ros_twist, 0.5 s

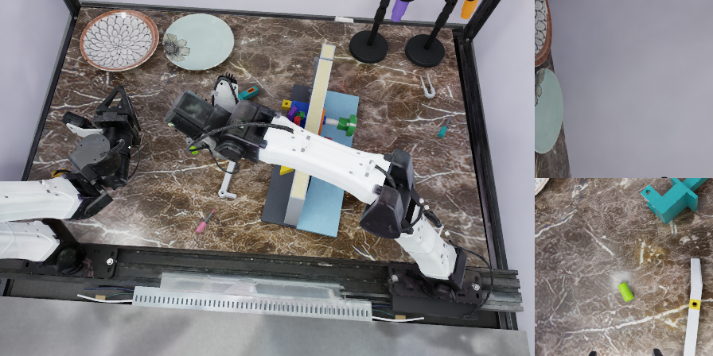R 253 102 196, 56 29 -78, -2 -93 -36, 28. L 310 291 205, 100 9 1, -1 -1 100, 37. Camera -156 -26 926, 39 1 -92, 6 -100 2

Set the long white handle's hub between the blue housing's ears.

right_twist: {linear: {x: -0.016, y: -0.028, z: -0.116}, angular: {x: -0.31, y: 0.11, z: 0.01}}
right_gripper: {position: 0.028}
left_twist: {linear: {x: 0.001, y: 0.001, z: -0.001}, angular: {x: 0.00, y: 0.00, z: 0.01}}
left_gripper: {position: 0.036}
